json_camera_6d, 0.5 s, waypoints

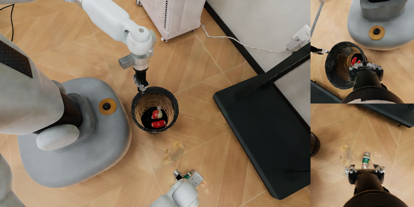R 160 404 809, 21 28 94, 68 64 -35, 91. L -74 -45 797, -6 64 77, -60 -64 48, 12. Camera 1049, 0 -34 -94
{"right": {"position": [0.160, 0.404, 0.809], "rotation": [0.699, -0.713, 0.055, 0.683, 0.643, -0.346], "gripper": 0.091}, "left": {"position": [-0.074, -0.045, 0.797], "rotation": [-0.799, 0.432, -0.418, -0.598, -0.639, 0.484], "gripper": 0.012}}

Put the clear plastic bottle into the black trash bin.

{"right": {"position": [0.172, 0.472, 0.905], "rotation": [0.791, -0.606, 0.083, 0.582, 0.704, -0.406], "gripper": 0.091}, "left": {"position": [-0.074, -0.045, 0.797], "rotation": [-0.799, 0.432, -0.418, -0.599, -0.638, 0.484], "gripper": 0.000}}
